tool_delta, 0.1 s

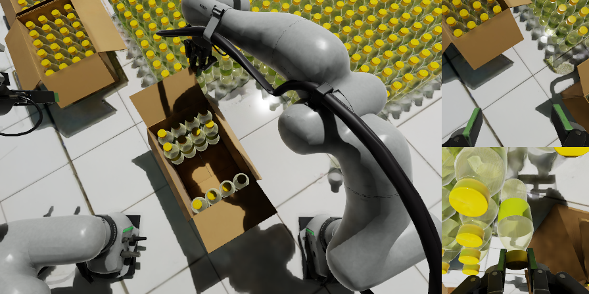R -122 746 518, -32 89 -34, 74 1 -67, 30. L -488 527 295, 0 88 48, 100 0 0, 91. Camera 929, -4 96 28, 100 4 0

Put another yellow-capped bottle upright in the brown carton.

R489537419499499501470
